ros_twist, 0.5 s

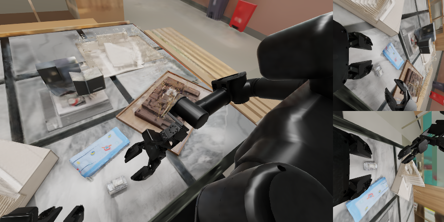R 259 278 126, 10 80 -59, 99 -13 -1, 62. L 244 490 152, 57 -35 -74, -53 -85 0, 40. Camera 59 337 732, 46 -46 -75, -58 -80 13

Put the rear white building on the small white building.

right_twist: {linear: {x: -0.003, y: -0.026, z: 0.032}, angular: {x: 0.00, y: -0.01, z: 0.00}}
right_gripper: {position: 0.065}
left_twist: {linear: {x: 0.000, y: 0.000, z: 0.000}, angular: {x: 0.00, y: 0.00, z: 0.00}}
left_gripper: {position: 0.040}
